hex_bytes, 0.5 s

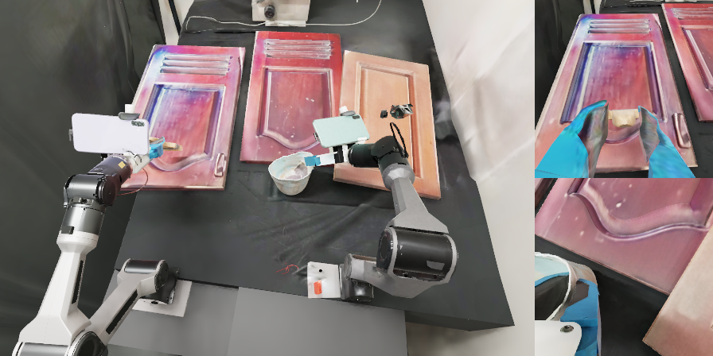R 125 784 488, -42 78 47, 90 26 36, 7. L -307 662 487, 5 58 82, 100 0 -6, 24. Camera 883, -1 88 48, 100 1 0

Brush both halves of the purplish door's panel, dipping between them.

7EF806818800800800F6764061D7A8952846724FFF
